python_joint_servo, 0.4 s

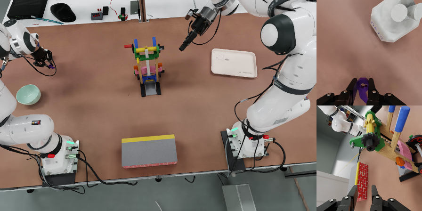R joints 13 17 0 -109 53 85 -72, 413 -193 292, -60 67 -44, 61 3 -79, 29. L joints 4 24 9 -122 -8 147 -31, 560 665 54, 2 -2 -100, 76 -64 3, 24. Camera -264 -18 1050, 42 -2 -91, -8 -100 -1
right.servo_j([0.228, 0.295, 0.003, -1.904, 0.932, 1.482, -1.255])
right.gripper.move(0.029)
left.servo_j([0.064, 0.423, 0.160, -2.135, -0.140, 2.562, -0.534])
left.gripper.move(0.024)

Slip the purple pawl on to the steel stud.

left.servo_j([0.042, 0.427, 0.186, -2.121, -0.128, 2.533, -0.543])
left.gripper.move(0.000)
